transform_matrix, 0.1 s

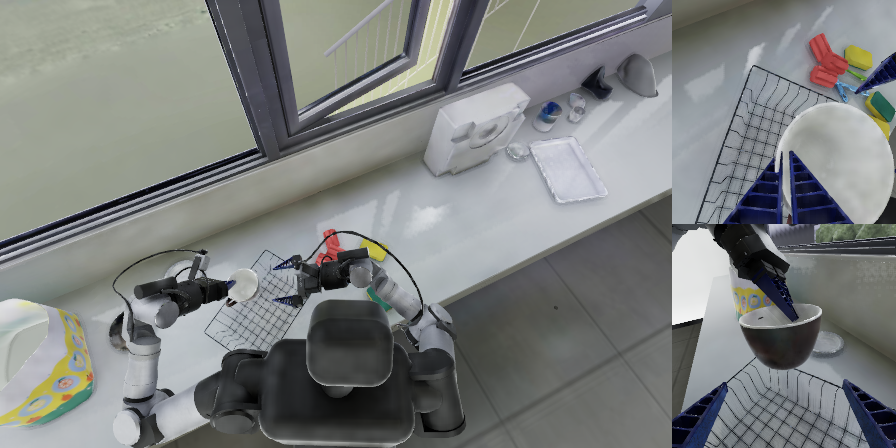R 292 206 265, -11 98 -15, 99 9 -9, 103. L 295 342 272, 52 -43 -74, -24 -90 36, 8. Camera -9 -16 1326, 44 3 -90, 2 -100 -2
right matrix: 0.075 0.992 -0.106 0.292 0.160 0.093 0.983 0.206 0.984 -0.091 -0.151 0.265; gripper: 0.103
left matrix: 0.820 -0.244 0.518 0.295 0.006 -0.901 -0.434 0.342 0.572 0.359 -0.737 0.272; gripper: 0.008

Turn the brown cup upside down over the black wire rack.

right matrix: 0.065 0.992 -0.105 0.291 0.157 0.094 0.983 0.214 0.985 -0.080 -0.150 0.265
left matrix: 0.820 -0.243 0.517 0.295 0.009 -0.899 -0.438 0.342 0.572 0.364 -0.735 0.271; gripper: 0.000
